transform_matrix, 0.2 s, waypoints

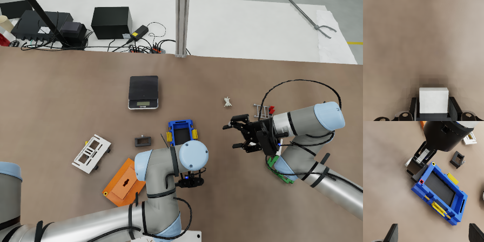R 447 -222 141, 1 71 -71, 65 53 54, 88. L 367 -63 15, 8 2 -100, -15 99 1, 44. Camera 255 -28 725, 40 -1 -92, 4 -100 3
right matrix: -0.759 0.651 0.008 0.447 0.464 0.532 0.709 -0.222 0.457 0.542 -0.705 0.141; gripper: 0.088
left matrix: -0.985 -0.152 0.083 0.367 -0.151 0.988 0.018 -0.063 -0.085 0.006 -0.996 0.015; gripper: 0.044

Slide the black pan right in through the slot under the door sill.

right matrix: -0.761 0.649 0.013 0.447 0.467 0.533 0.706 -0.222 0.451 0.543 -0.709 0.141
left matrix: -0.985 -0.152 0.086 0.378 -0.151 0.988 0.015 -0.061 -0.087 0.002 -0.996 0.015
